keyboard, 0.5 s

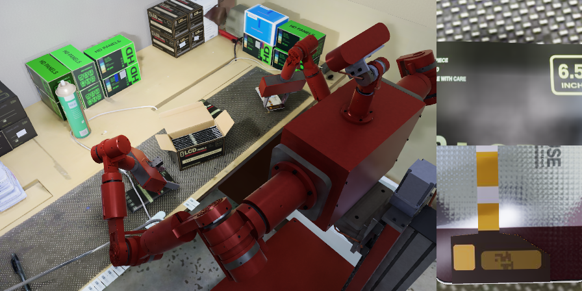R 223 936 1133, -9 94 33, 96 0 27, 73. L -172 953 759, 49 79 36, 59 0 -81, 85. Camera 977, 0 72 69, 100 0 0

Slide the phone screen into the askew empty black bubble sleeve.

R> d4 r14 s16 q20 x41 L> d17 r7 s17 i2 e6 l3 x41
